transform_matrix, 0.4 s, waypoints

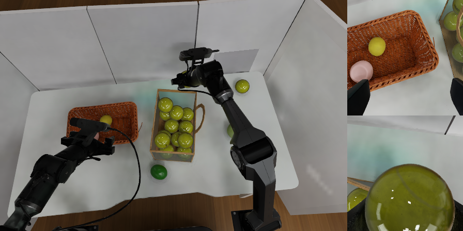R 519 -121 230, 43 22 -88, 20 -97 -14, 62. L 303 201 259, 60 -19 -78, -29 -96 1, 87. Camera 28 -35 956, 43 -2 -90, -8 -100 -1
right matrix: 0.881 0.197 0.430 0.519 0.110 -0.970 0.218 -0.121 0.460 -0.145 -0.876 0.230; gripper: 0.062
left matrix: 0.748 -0.290 0.597 0.303 -0.219 -0.957 -0.191 0.201 0.626 0.012 -0.779 0.259; gripper: 0.087

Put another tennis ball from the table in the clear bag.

right matrix: 0.643 0.624 0.444 0.470 0.601 -0.770 0.213 -0.061 0.475 0.130 -0.870 0.210; gripper: 0.050
left matrix: 0.784 -0.190 0.591 0.288 -0.158 -0.982 -0.106 0.246 0.600 -0.010 -0.800 0.253; gripper: 0.088
